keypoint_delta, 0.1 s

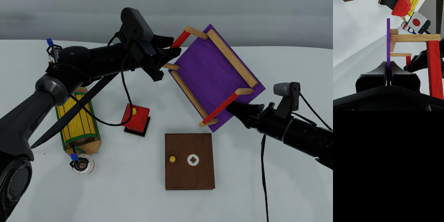R 152 606 244, -77 35 53, -58 -74 -34, 5. L 13 558 369, 86 31 41, -47 11 88, 27. Camera 791, 0 93 36, 100 0 0

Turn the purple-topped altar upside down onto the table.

R500500500498497499503504502 L506502503497500505501499498
